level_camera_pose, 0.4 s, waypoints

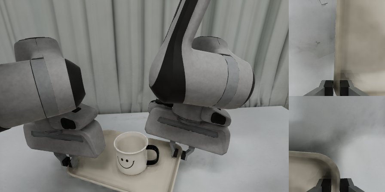R 91 332 365, -18 97 -17, 95 12 -30, 11. L -183 333 338, 9 99 -9, 95 -12 -30, 8. Camera 421, 0 42 91, 100 0 0
R523583341482597483595512470011 L454583334509599491595488470008

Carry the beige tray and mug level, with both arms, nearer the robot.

R523593338483597484595511470000 L455593331509599491594489468000
